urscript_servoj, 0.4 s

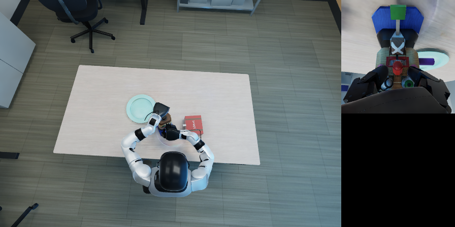R joints -48 -34 39 1 -101 -36 -33, 295 42 131, 64 35 -69, -48 88 0, 32, tips -10 63 130, -11 101 129, -47 41 57. L joints -75 48 -50 -9 29 34 -34, 359 74 221, 3 -1 -100, 83 -55 2, 40, tips 5 60 124, 4 108 130, 45 46 56. Camera 65 16 1132, 32 1 -95, 8 -100 1
servoj([-0.8437, -0.5917, 0.6762, 0.0221, -1.7673, -0.6276, -0.5824]) # right
rq_move(171) # right
set_thumb([-0.010, 0.063, 0.130]) # right
set_index([-0.011, 0.101, 0.129]) # right
set_middle([-0.047, 0.041, 0.057]) # right
servoj([-1.3018, 0.8401, -0.8648, -0.1543, 0.5115, 0.5870, -0.5960]) # left
rq_move(147) # left
set_thumb([0.005, 0.060, 0.124]) # left
set_index([0.004, 0.108, 0.130]) # left
set_middle([0.045, 0.046, 0.056]) # left

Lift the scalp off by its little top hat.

servoj([-0.8646, -0.5879, 0.7240, 0.0748, -1.7684, -0.5848, -0.6100]) # right
rq_move(179) # right
servoj([-1.2656, 0.8321, -0.8793, -0.1527, 0.5190, 0.5897, -0.5700]) # left
rq_move(122) # left
set_thumb([0.005, 0.059, 0.124]) # left
set_index([0.005, 0.108, 0.130]) # left
